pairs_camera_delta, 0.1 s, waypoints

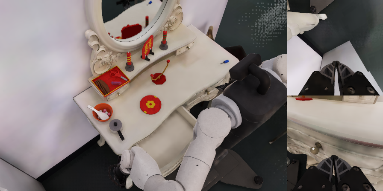R 472 -43 1532, -73 -8 68, 51 -73 45, 0. L -144 409 1208, -40 57 71, 14 81 -57, 0. Camera 1357, 0 -52 -85

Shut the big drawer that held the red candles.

R: position x=+0 y=+0 z=+0 rotation rx=+0.3 ry=-0.2 rz=+0.2 | L: position x=+9 y=+13 z=-2 rotation rx=+0.0 ry=-0.1 rz=+0.2
